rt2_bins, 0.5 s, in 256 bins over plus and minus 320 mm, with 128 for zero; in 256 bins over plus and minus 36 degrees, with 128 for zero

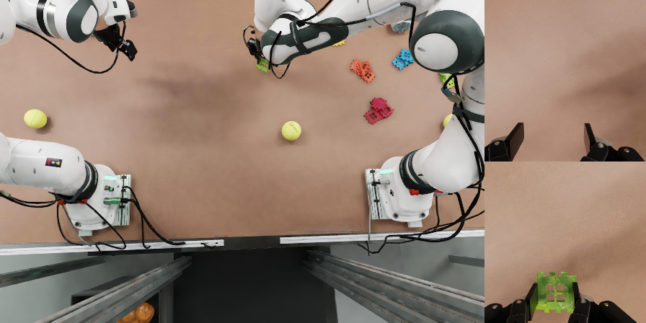R 423 -75 62, -3 -2 -100, -52 -85 3, 44. L 420 409 152, 0 0 -100, -50 -87 0, 72. Camera -168 23 1052, 22 -1 -97, -3 -100 0

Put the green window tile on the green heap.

0 126 70 128 128 128 130 244 128 128 128 128 128 128 48
